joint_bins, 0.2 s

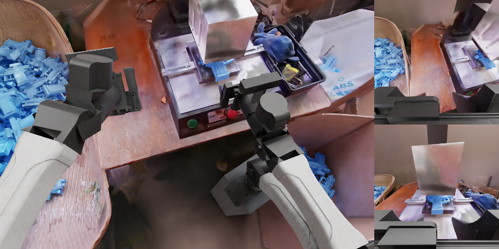R joints -12 26 15 4 3 0, 263 -372 636, 96 -26 -12, -27 -96 0, 74. L joints -49 111 110 -42 -13 -19, 355 -66 685, 64 -39 -66, -45 -89 9, 73. Camera 22 -54 1186, 34 -22 -91, -53 -85 1

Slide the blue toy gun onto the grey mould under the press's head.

129 128 129 137 123 129 255 128 128 128 128 128 128 254
